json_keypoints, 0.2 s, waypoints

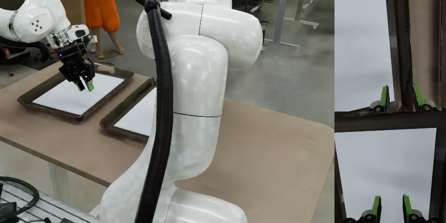R 620 -96 83, 3 30 -95, 9 -95 -29, 31. L 468 196 86, 16 -28 -95, 8 -95 30, 33. Camera -410 -641 704, 74 43 -52, 51 -86 0
{"right": {"points": [617.1, -131.7, 197.6, 617.9, -71.5, 90.7, 622.4, -120.4, 75.6]}, "left": {"points": [449.4, 229.1, 199.5, 470.4, 170.4, 93.6, 466.0, 220.6, 78.1]}}

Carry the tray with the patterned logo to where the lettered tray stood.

{"right": {"points": [623.5, -165.6, 196.7, 620.9, -105.9, 89.5, 625.5, -155.3, 74.4]}, "left": {"points": [454.5, 196.6, 198.7, 473.7, 138.2, 92.4, 468.9, 188.0, 77.1]}}
